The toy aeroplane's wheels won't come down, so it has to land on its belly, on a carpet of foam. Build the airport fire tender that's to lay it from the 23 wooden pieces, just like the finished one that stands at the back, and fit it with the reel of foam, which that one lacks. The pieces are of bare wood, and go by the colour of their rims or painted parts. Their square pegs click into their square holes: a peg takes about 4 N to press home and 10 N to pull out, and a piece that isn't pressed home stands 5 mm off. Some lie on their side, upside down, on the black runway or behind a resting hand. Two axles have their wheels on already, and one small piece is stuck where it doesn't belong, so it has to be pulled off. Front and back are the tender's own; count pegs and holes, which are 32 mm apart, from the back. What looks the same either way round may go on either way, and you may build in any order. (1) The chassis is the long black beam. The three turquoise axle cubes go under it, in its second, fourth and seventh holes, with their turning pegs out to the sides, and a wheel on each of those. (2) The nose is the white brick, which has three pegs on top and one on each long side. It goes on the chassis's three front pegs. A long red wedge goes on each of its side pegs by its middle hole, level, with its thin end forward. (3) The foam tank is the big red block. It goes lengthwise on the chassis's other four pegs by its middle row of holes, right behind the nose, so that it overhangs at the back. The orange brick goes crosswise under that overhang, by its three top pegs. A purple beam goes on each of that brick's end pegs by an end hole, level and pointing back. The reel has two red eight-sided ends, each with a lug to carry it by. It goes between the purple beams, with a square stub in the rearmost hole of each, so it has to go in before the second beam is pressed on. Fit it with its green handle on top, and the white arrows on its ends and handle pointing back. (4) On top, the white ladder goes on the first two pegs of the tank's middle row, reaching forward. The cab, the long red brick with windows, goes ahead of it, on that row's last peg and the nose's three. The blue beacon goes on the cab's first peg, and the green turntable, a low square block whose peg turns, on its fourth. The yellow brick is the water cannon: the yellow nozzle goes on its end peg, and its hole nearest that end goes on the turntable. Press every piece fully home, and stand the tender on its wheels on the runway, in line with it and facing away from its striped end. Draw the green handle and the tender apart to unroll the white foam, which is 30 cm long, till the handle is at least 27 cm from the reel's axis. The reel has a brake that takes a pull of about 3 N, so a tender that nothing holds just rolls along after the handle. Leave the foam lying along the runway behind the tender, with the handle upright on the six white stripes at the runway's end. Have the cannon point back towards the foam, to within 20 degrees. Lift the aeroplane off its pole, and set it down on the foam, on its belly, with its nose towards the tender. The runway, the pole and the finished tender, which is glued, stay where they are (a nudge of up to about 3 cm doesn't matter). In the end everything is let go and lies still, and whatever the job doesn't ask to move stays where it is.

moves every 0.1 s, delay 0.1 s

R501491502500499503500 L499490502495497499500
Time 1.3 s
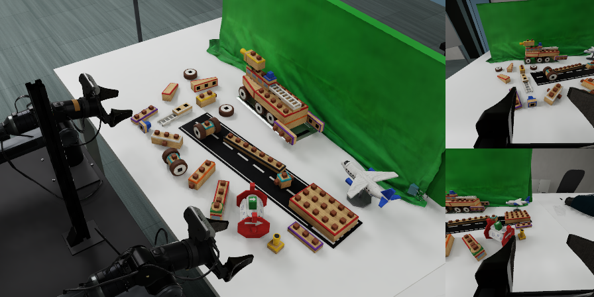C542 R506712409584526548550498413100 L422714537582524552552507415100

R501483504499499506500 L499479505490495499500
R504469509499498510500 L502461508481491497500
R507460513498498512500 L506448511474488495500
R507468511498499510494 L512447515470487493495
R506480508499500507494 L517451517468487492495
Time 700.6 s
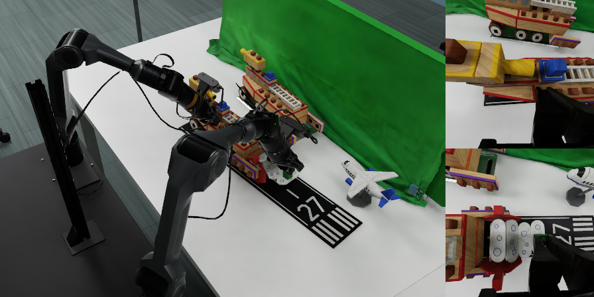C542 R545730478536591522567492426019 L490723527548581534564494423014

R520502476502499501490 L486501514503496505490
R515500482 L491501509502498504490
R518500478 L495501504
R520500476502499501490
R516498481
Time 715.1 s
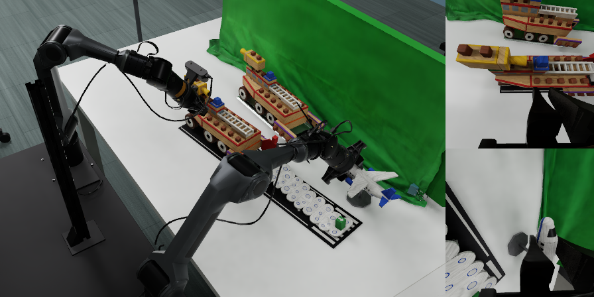C542 R588731483556577532567436537034 L481713527543582538566500425024

R503472498
R502469498
R489480500500498497490
R475492502499497496490
R464505503499495496490
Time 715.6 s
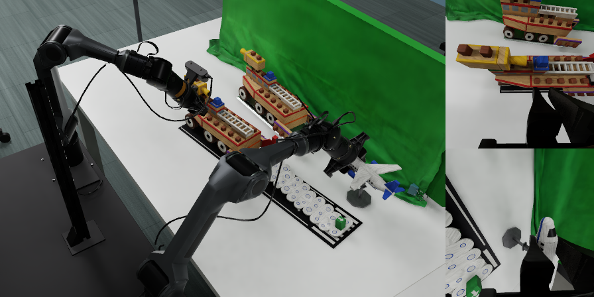C542 R587723482556577532567436537034 L481713527543582538566500425024

R460512506500494496490
R467511506501494496490
R468509504501494497490
R466508502502493497490
R463510500502493498490
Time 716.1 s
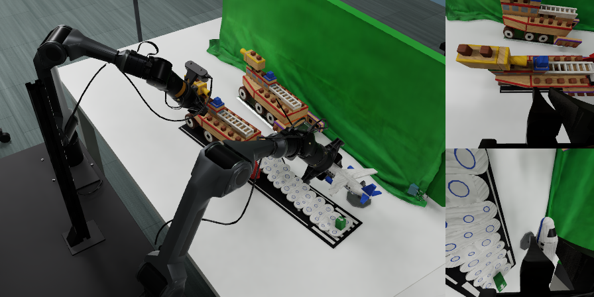C542 R570730481555577534563436544034 L481713527543582538566500425024

R462511500502492498490
R464510499502492499490
R468507500502493499490
R474504501502494499490
R480503502502495499490
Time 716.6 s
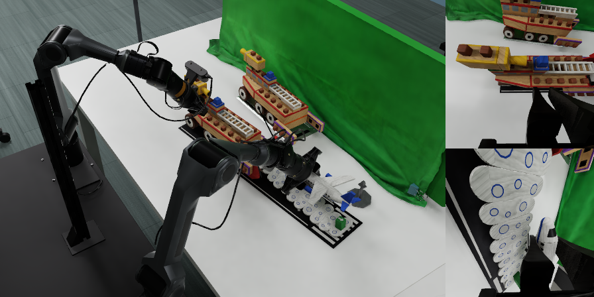C542 R557734478551577538560436549034 L481713527543582538566500425024

R483502502502496499490
R485502502502496499490
R487501502502496499490
R488501502502496499490
R488501502502497499490
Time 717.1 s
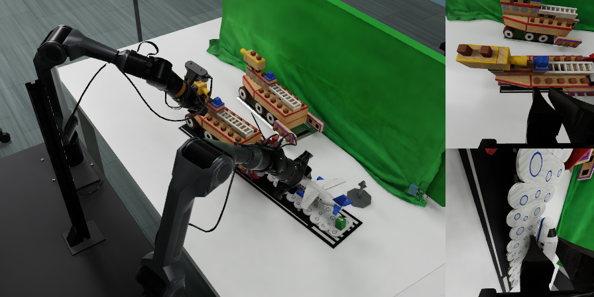C542 R552736477550577539559436550034 L481713527543582538566500425024

R488501502502497499490
R488501503502497500490
R491500503502497500490
R493499504502497500490
R495498504
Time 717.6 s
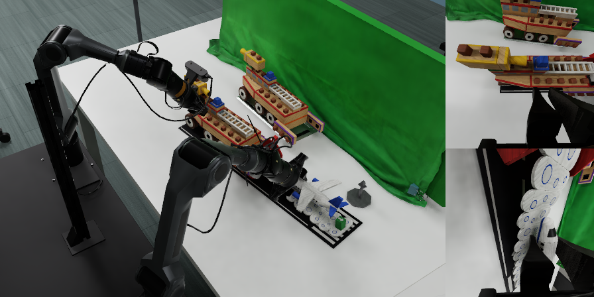C542 R549737476549577541558436551034 L481713527543582538566500425024

R496498504
R496499504
R496499504
R497499503
R498499502
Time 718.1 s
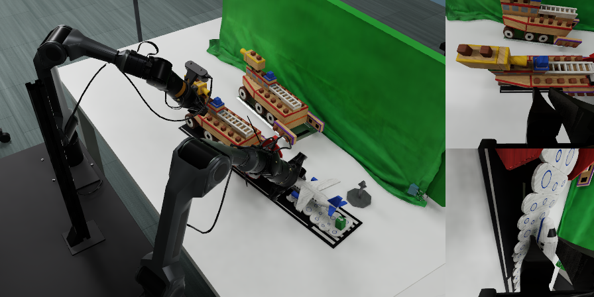C542 R549737477548577542557436551034 L481713527543582538566500425024

hold
hold
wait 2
R499504500
R499508501
R499510501
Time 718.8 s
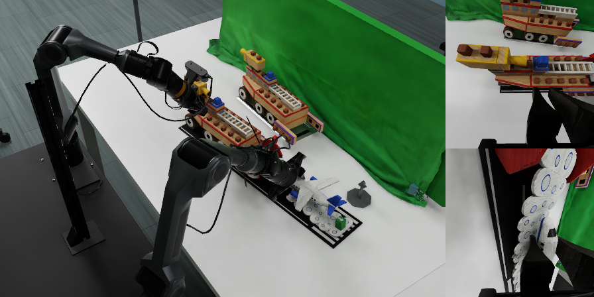C542 R548737477549576543556435551034 L481713527543582538566500425024

R498512502
R498513501
R499515499
R500516498
R500516498
